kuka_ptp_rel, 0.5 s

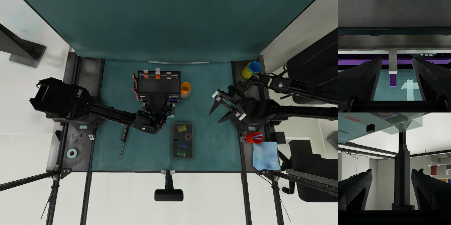R joints -28 -34 55 60 66 78, -51 -207 209, -61 55 -57, -67 -75 -2, 45. L joints -14 22 8 49 79 -123, 52 45 118, 76 -2 -65, -2 -100 2, 36. Camera -154 5 783, 21 -1 -98, 1 -100 1

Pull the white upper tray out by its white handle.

R: GRIP(45.8)
L: PTP_REL {A1 0.03, A2 -0.08, A3 0.17, A4 0.03, A5 -0.07, A6 -0.03}
L: GRIP(36.4)
